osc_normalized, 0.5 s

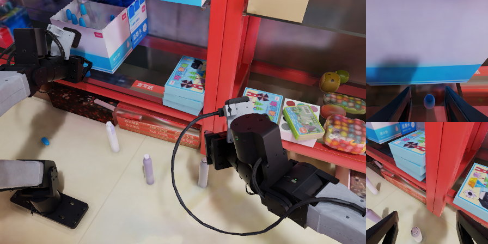R 210 -60 235, 72 56 -40, 61 -79 0, 69. L 328 389 211, 89 1 -46, 1 -100 0, 41. Camera -221 -142 736, 63 25 -74, 38 -93 0

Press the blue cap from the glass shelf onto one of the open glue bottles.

[-0.183, 0.224, -0.167, 0.025, -0.052, 0.131, -0.41, 0.000, -0.002, -0.001, -0.005, -0.001, -0.003, 0.19]
